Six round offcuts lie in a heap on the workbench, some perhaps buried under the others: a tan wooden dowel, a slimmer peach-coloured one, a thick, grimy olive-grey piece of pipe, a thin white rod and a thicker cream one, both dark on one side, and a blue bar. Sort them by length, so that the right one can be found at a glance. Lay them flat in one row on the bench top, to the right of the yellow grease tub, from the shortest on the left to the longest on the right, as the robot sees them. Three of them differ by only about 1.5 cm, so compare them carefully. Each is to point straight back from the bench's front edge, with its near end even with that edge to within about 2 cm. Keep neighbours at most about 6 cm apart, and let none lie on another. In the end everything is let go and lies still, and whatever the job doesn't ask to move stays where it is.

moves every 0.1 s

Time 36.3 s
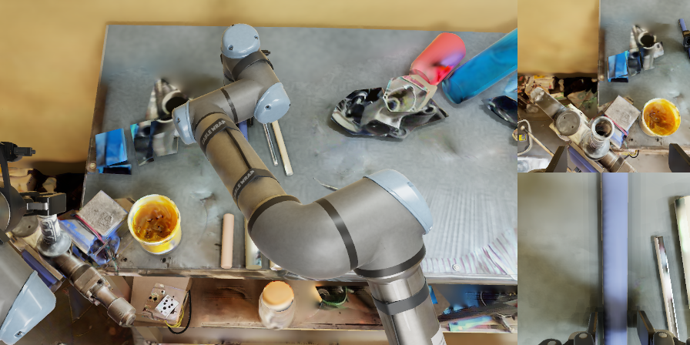C565 R493831443500600500600500505038 L410730350499588548600501500088

R498503499500500500462
R498502499500500500462
R498501499500500500462
hold
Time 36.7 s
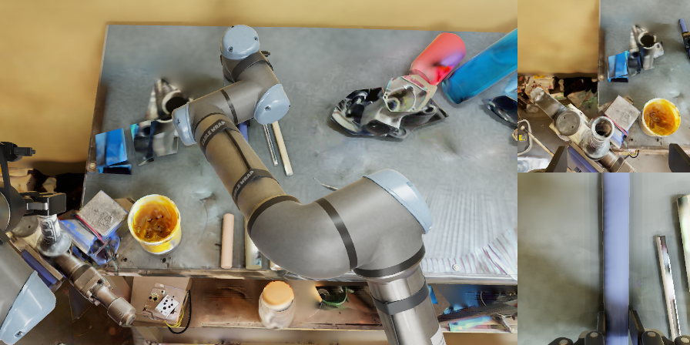C565 R492832442500600500600500505022 L410730350499588548600501500088

R499496500500500500476
R500491500500500500480
R500478500500500500480
R500464500500500500480
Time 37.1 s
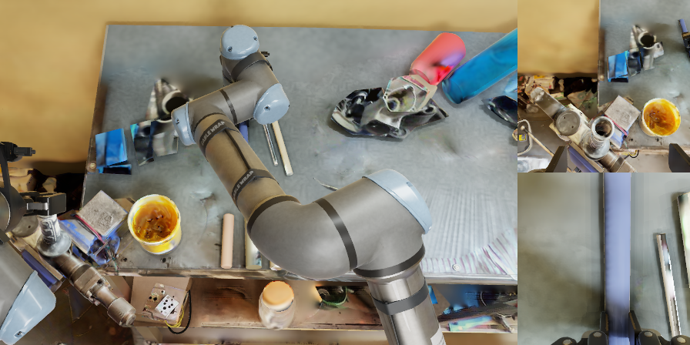C565 R492831442501600499600500505020 L410730350499588548600501500088

R500451501
R499443501
R500450501
R500458501
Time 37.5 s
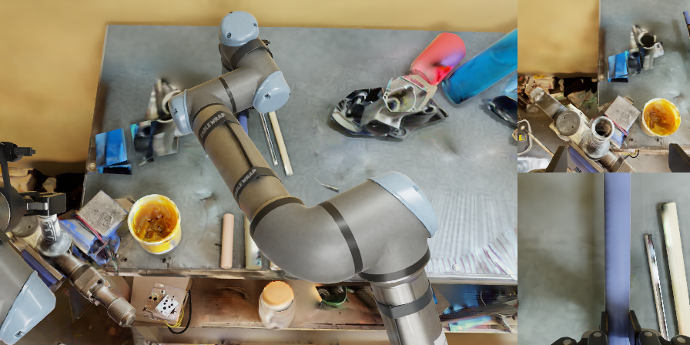C565 R492820442500600499600500505020 L410730350499588548600501500088

R500469501
R500478501
R500485501
R500489501
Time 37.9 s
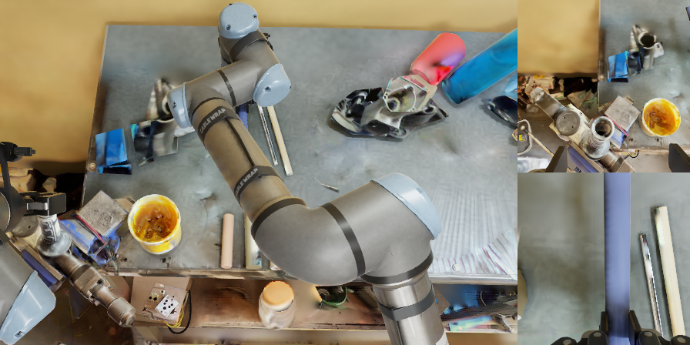C565 R492815442500600499600500505020 L410730350499588548600501500088

R500492502
R500493502
R500495501
R500496501
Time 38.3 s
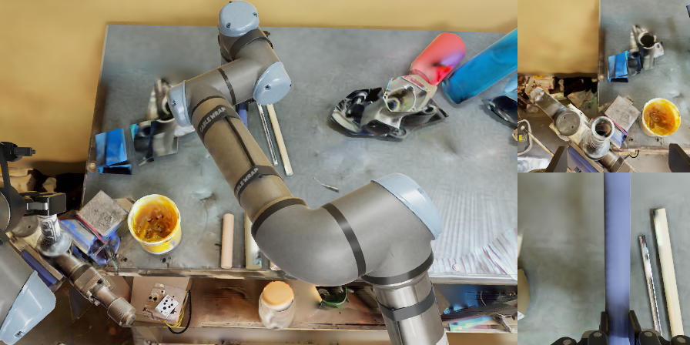C565 R492814442500600500600500505020 L410730350499588548600501500088

hold
hold
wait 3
R505502494
R510502489
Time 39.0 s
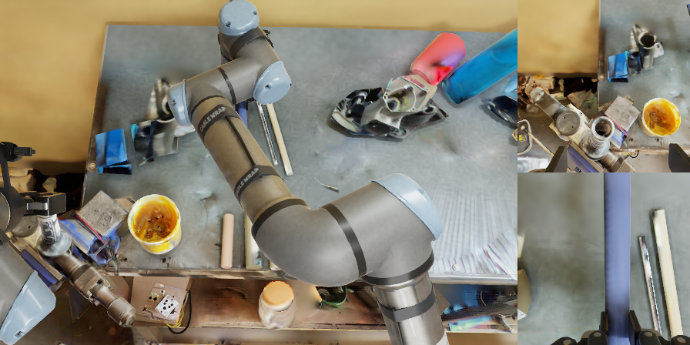C565 R492813442500600500600500505020 L410730350499588548600501500088

R525502473
R539501459
R554500442500502500490
R566500429
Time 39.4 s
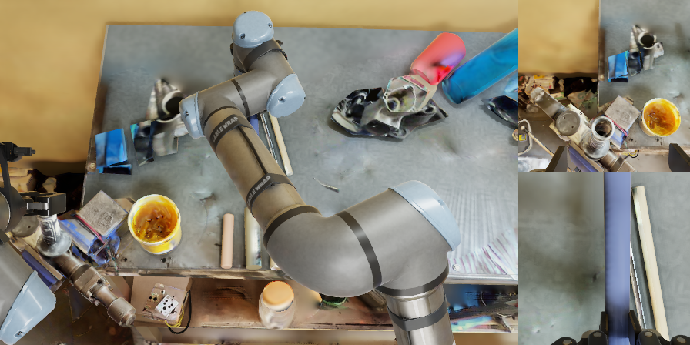C565 R501813434500600500600500504020 L410730350499588548600501500088

R574500420500503500490
R578501415500504500490
R580502413500504500490
R581503411500504500490
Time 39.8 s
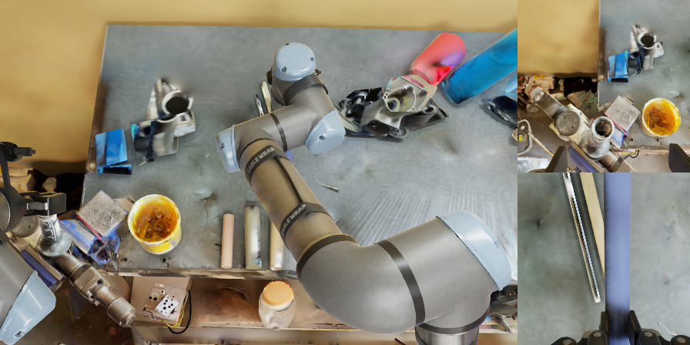C565 R520813415500600500600500501020 L410730350499588548600501500088

R579509413500504500490
R577515415500503500490
R564527429
R551538443
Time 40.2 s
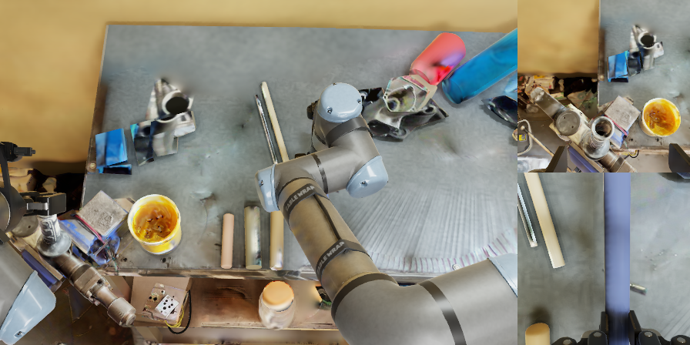C565 R538816396500600500600500499020 L410730350499588548600501500088

R533544462
R520547476
R511541487
R505535493
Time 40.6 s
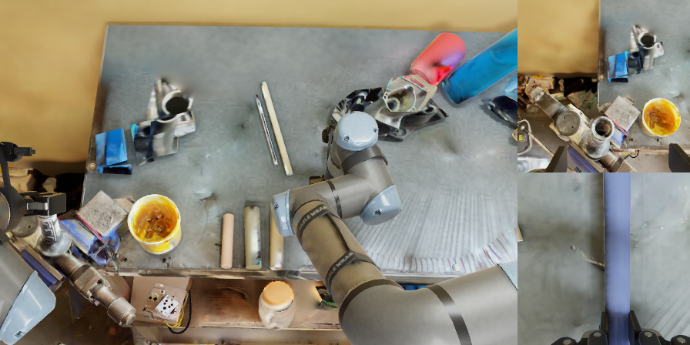C565 R545826389500600501600500498020 L410730350499588548600501500088

R503526496
R502519497
R501513498499501500514
R501509498499501500509
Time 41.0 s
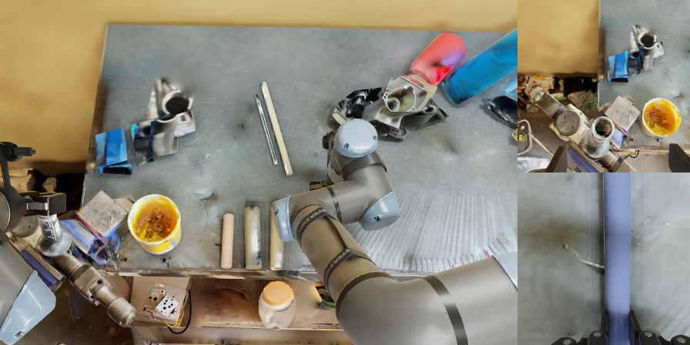C565 R545830389500600501600500498020 L410730350499588548600501500088

R500506498499501500509
R500504498499500500509
R500503499499500500506
R500503499
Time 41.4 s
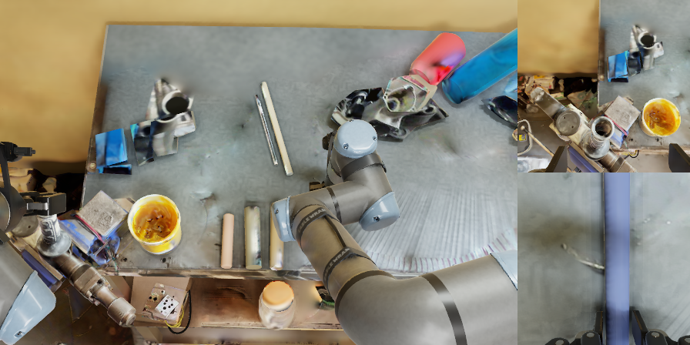C565 R545831389500600500600500498029 L410730350499588548600501500088

R500502499
hold
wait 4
R500492501
R500485500
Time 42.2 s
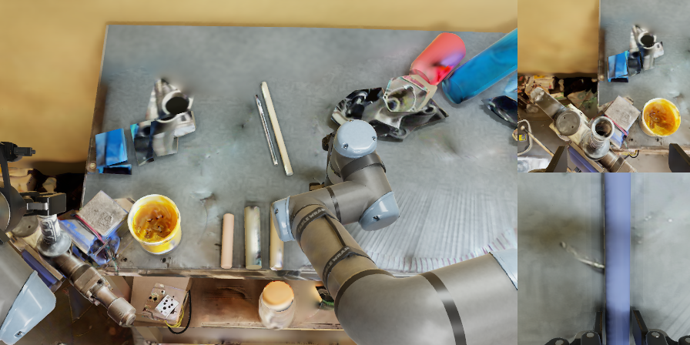C565 R545832388500600499600500498029 L410730350499588548600501500088

R500467501501500500510
R499451502501500500510
R493443513501498500510
R486439524500496500510
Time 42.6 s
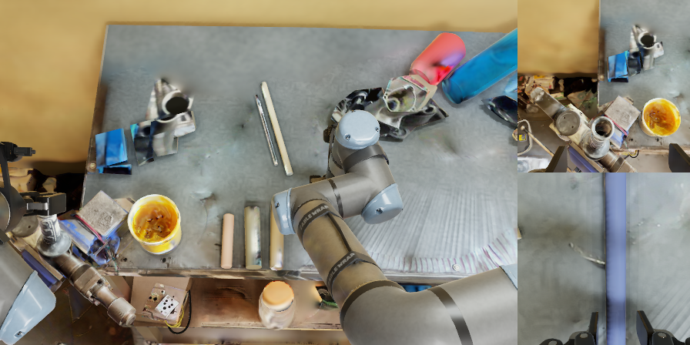C565 R545822390500600500600500498038 L410730350499588548600501500088

R473446544500493500500
R462453560500490500500
R453465576500488500500
R447475585500486500500
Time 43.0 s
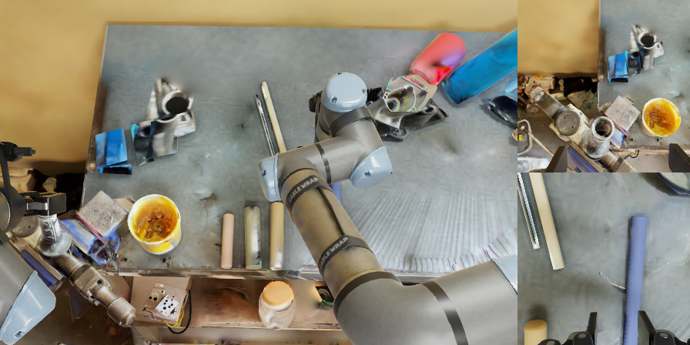C565 R537810403500600500600500505039 L410730350499588548600501500088

R443483591500485500500
R441488594500485500500
R446492586500487500500
R451494577500489500500
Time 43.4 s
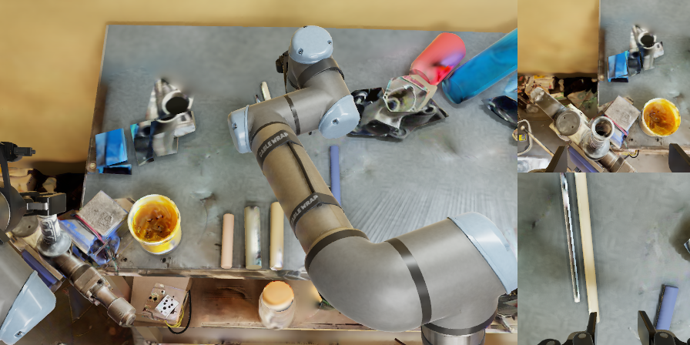C565 R523806424500600500599500517039 L410730350499588548600501500088

R462496559500492500493
R471498544500494500493
R481499528500496500493
R487500518
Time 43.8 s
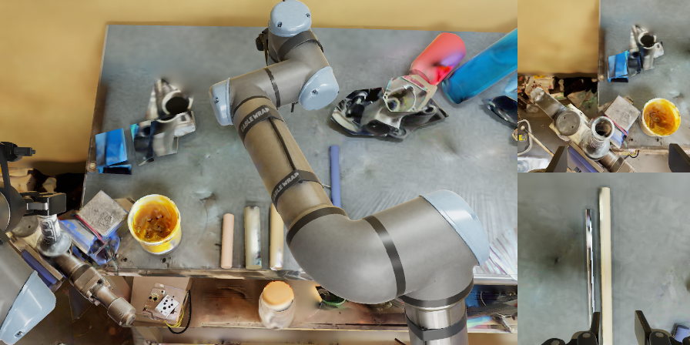C565 R515806436500600500597500523033 L410730350499588548600501500088

R492500510
R495500505
R497501502
R498501501
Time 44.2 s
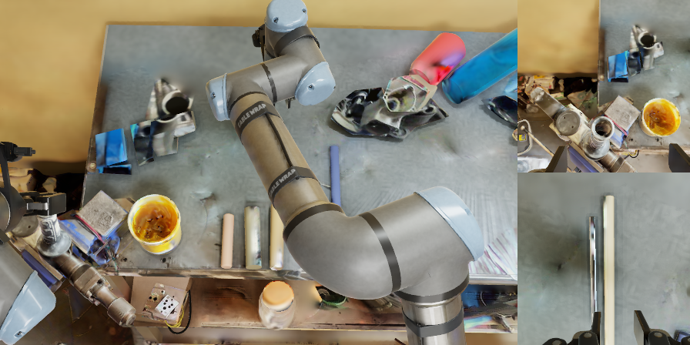C565 R514805438500600500597500523032 L410730350499588548600501500088

hold
hold
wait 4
R500506502
R499512505
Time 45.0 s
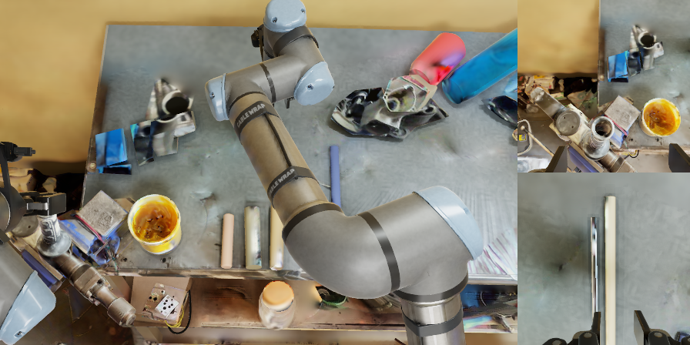C565 R513806438500600500597500524032 L410730350499588548600501500088

R499530508
R498546510
R499556509
R500561506
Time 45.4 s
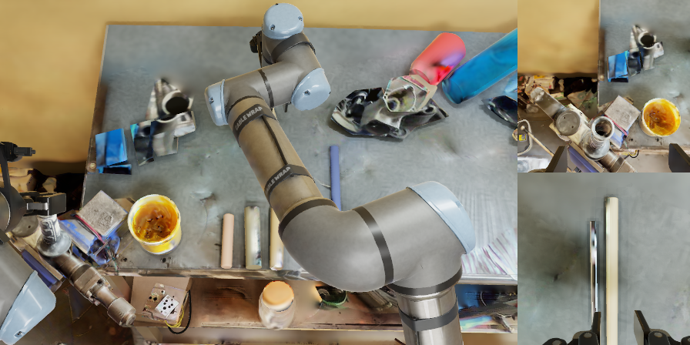C565 R512815440500600500597500524032 L410730350499588548600501500088

R501553503
R501542501
R501529500
R502519500
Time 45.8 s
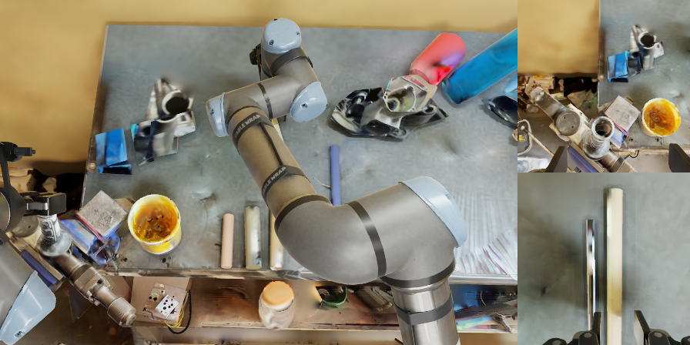C565 R512826441500600500597500524032 L410730350499588548600501500088

R502512500
R502507500
R502504500
R502502500
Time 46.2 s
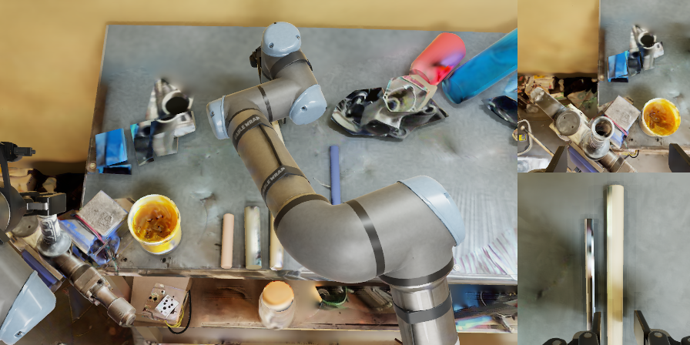C565 R512828441500600500597500524032 L410730350499588548600501500088

R502501500
hold
R501502500
R500502500
R500503500
R500502500
R500503500
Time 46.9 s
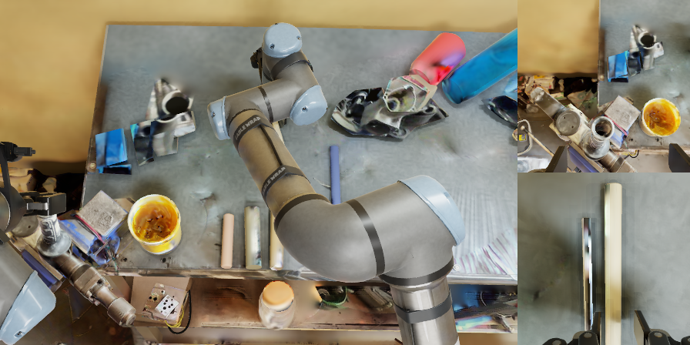C565 R513829441500600500597500524032 L410730350499588548600501500088

R500503500
R500503500
R499504500
R499504500
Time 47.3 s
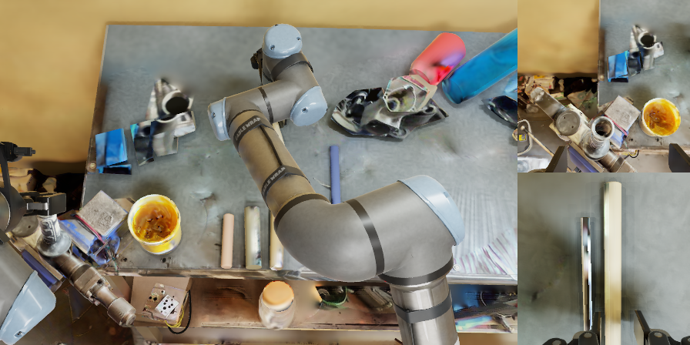C565 R513830441500600500597500524032 L410730350499588548600501500088

R499504500
R499504500
R499504500
R499503500
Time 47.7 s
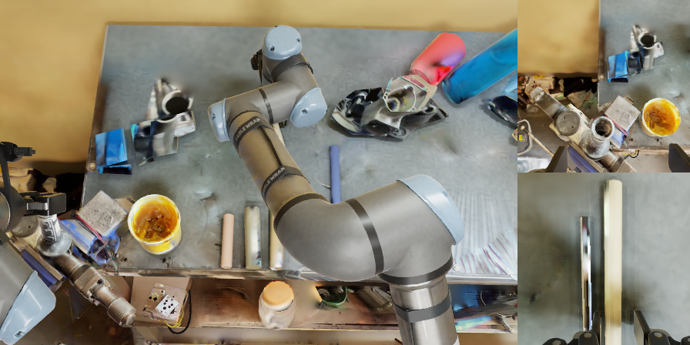C565 R513831441500600500597500524032 L410730350499588548600501500088

R499503500
R499503500
R499504500
R499503500
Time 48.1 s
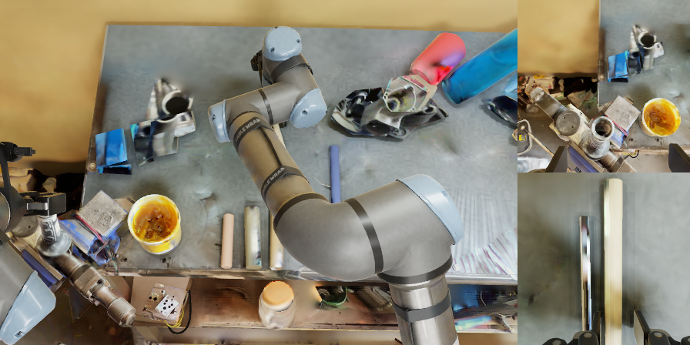C565 R513832441500600500597500524032 L410730350499588548600501500088

R499502500
hold
hold
hold
R499500500500500500468
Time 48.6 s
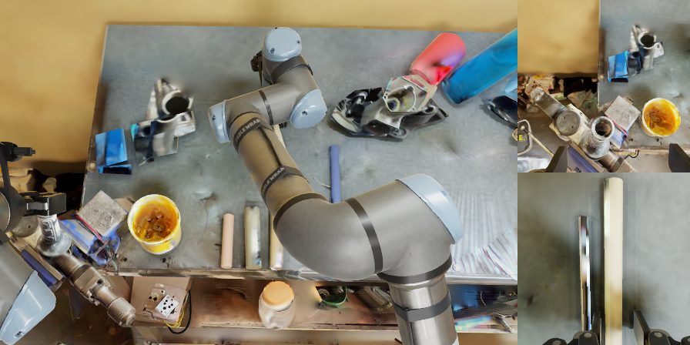C565 R513832441500600500597500524032 L410730350499588548600501500088

R499499500500500500468
R499499500500500500468
hold
R500495500500500500481
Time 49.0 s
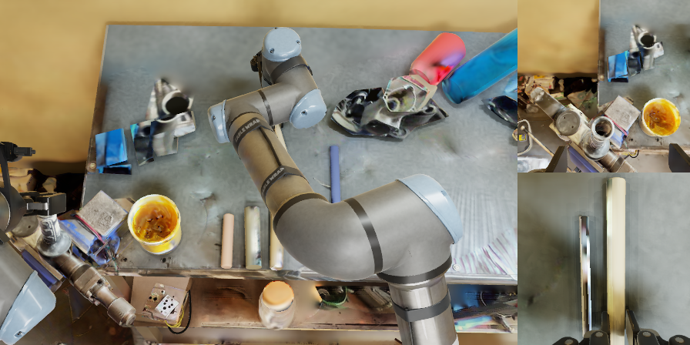C565 R513832441500600500597500524018 L410730350499588548600501500088

R500491500500500500482
R500477500500500500482
R500463500500500500482
R500452501
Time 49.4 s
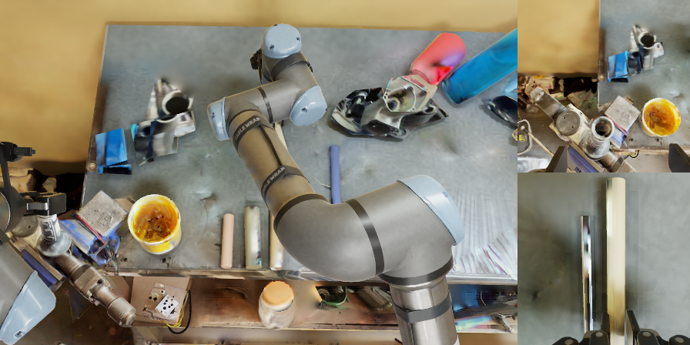C565 R513828440500600499597500524018 L410730350499588548600501500088

R500445501
R500452501
R500459501
R500471501
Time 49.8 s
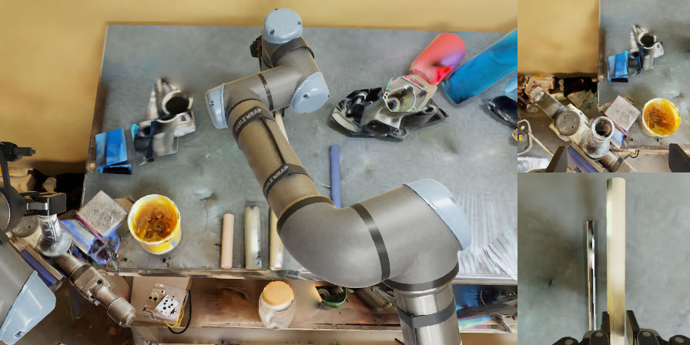C565 R513817440500600499597500524018 L410730350499588548600501500088

R500480501
R500487501
R500491501
R500494501
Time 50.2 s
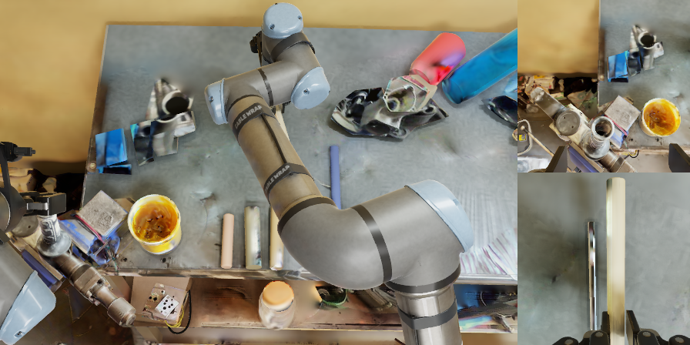C565 R513814441500600499597500524018 L410730350499588548600501500088

R500495501
R500496501
R500498501
hold
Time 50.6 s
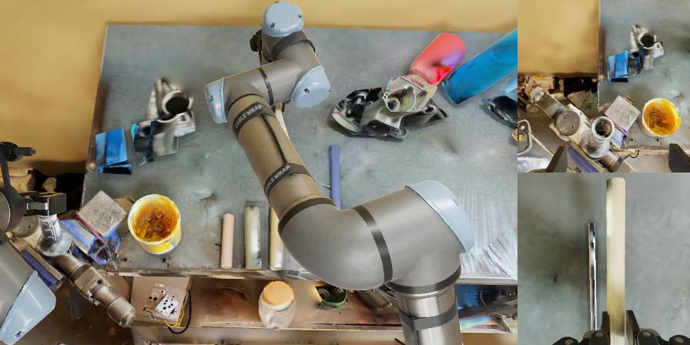C565 R513813441500600500597500524018 L410730350499588548600501500088

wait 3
R503501493
R505501486
R512501465500503500490
R518501447500506500490
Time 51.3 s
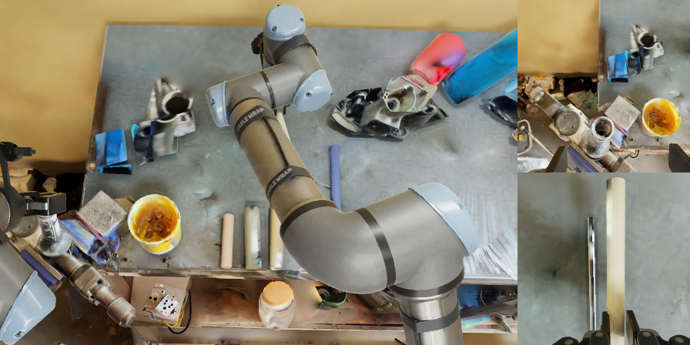C565 R514813438500600500597500523018 L410730350499588548600501500088

R525500425500510500490
R530500409500512500490
R534501398500515500490
R535502391500516500490
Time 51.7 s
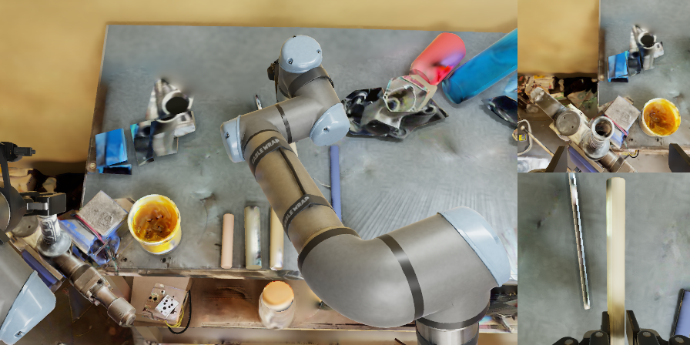C565 R521812418500600500599500514018 L410730350499588548600501500088

R536509391500516500490
R535515392500515500490
R529528411500511500490
R523539428499508500490
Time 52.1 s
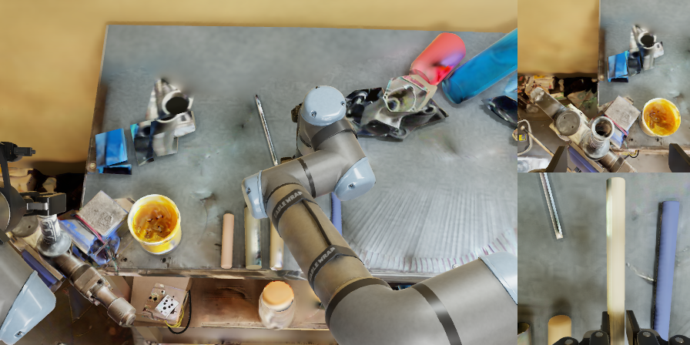C565 R530815394500600500600500501018 L410730350499588548600501500088

R515545452499505499490
R509547471499503499490
R505541484
R503535491
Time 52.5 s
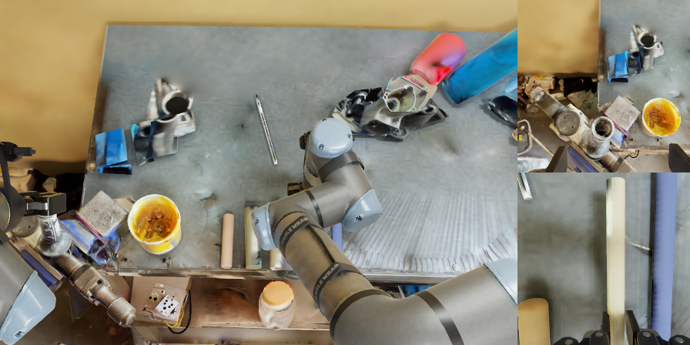C565 R533825385500600500600500498018 L410730350499588548600501500088

R502526495
R501519497
R501513498500500500514
R500508498500500500509
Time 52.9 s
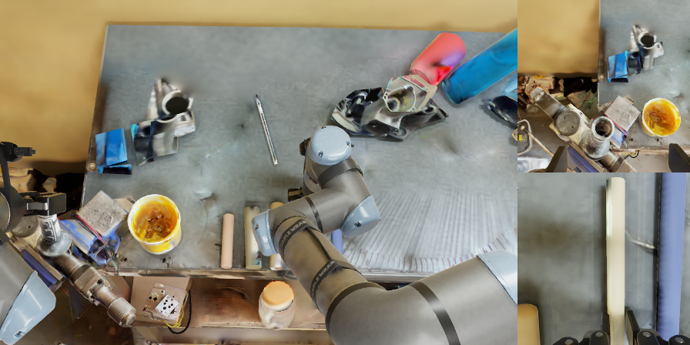C565 R533830385500600500600500498018 L410730350499588548600501500088

R500506498500500500509
R500504498500500500509
R500503498499500500505
R500503498
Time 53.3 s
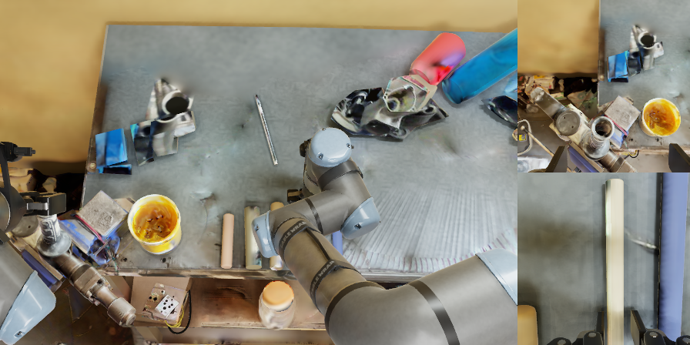C565 R533831385500600500600500498027 L410730350499588548600501500088

R500502499
hold
hold
hold
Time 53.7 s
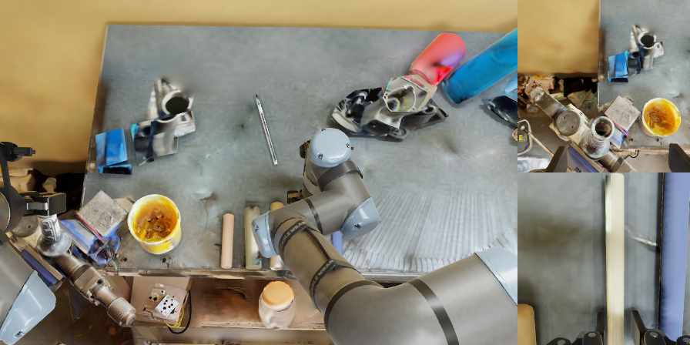C565 R533832384500600499600500498027 L410730350499588548600501500088

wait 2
R500492501
R501485500
R500468501
R500452502
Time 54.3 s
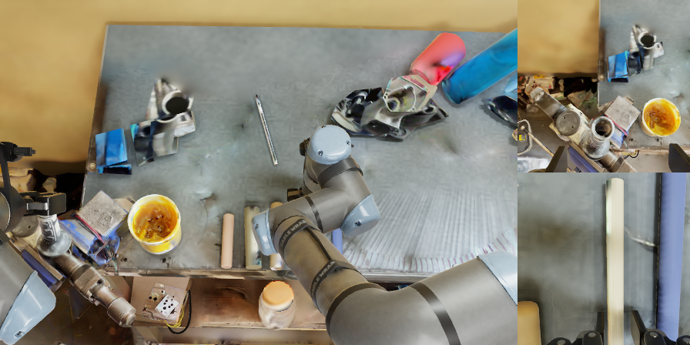C565 R533828384500600499600500498027 L410730350499588548600501500088

R494444513501498500500
R489440524501496500500
R479446545501493500500
R470453563500490500500
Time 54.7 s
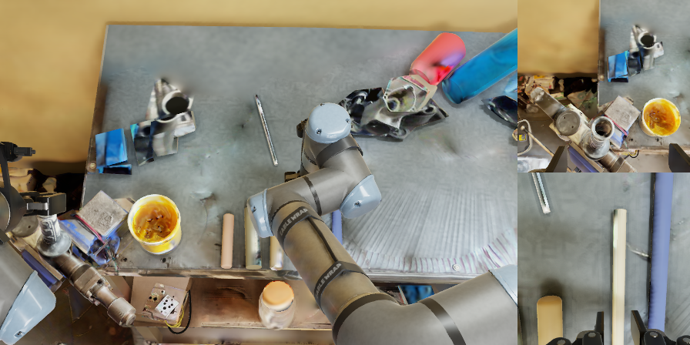C565 R531815390500600500600500501027 L410730350499588548600501500088

R462464579500487500500
R457475589500485500500
R454483595500485500500
R453488598500485500500
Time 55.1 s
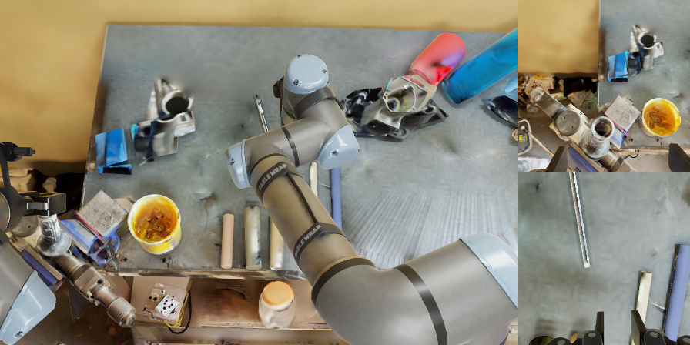C565 R520807410500600500599500512027 L410730350499588548600501500088

R457492589500487500500
R461494580500489500500
R470496560500492500500
R477498545500494500500
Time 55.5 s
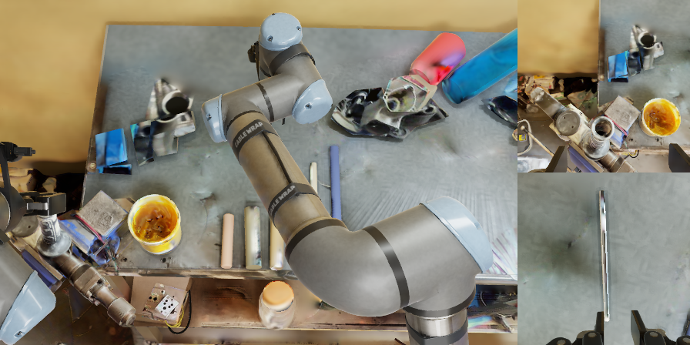C565 R510806430500600500598500521027 L410730350499588548600501500088

R485499529500496500500
R490500518
R494500510
R496500505
